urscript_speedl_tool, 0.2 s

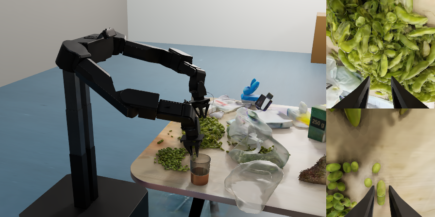R 146 801 1567, 15 99 -4, 95 -16 -28, 22. L 206 717 1849, 20 97 -17, -57 25 78, 33. Camera 818, 0 34 94, 100 0 0

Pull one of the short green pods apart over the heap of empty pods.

speedl(in_tool([0.015, 0.000, 0.000, 0.00, 0.00, 0.00]), a=5) # right
rq_move(197) # right
speedl(in_tool([0.000, 0.000, 0.000, 0.00, 0.00, 0.00]), a=5) # left
rq_move(169) # left
